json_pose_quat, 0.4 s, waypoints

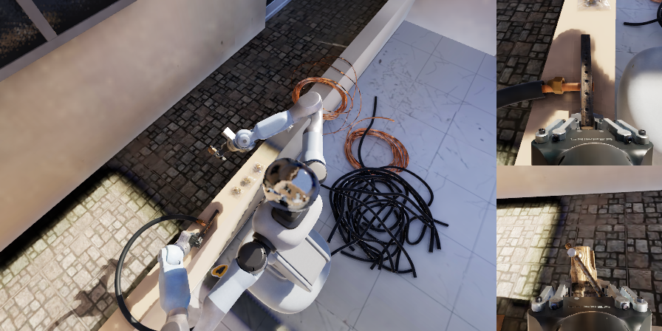R 540 -156 114, 57 21 -79, 12 -98 -17, 37. L 316 228 11, 7 -57 -82, -99 -11 -1, 17. Camera -61 317 1385, 28 -37 -89, -80 -61 0
{"right": {"position": [0.540, -0.156, 0.114], "rotation": [0.103, -0.946, -0.032, -0.305], "gripper": 0.037}, "left": {"position": [0.316, 0.228, 0.011], "rotation": [0.197, 0.710, -0.636, 0.226], "gripper": 0.017}}

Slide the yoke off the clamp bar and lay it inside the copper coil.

{"right": {"position": [0.650, -0.349, 0.114], "rotation": [-0.004, -0.921, -0.006, -0.391], "gripper": 0.000}, "left": {"position": [0.317, 0.228, 0.010], "rotation": [0.195, 0.709, -0.640, 0.222], "gripper": 0.000}}
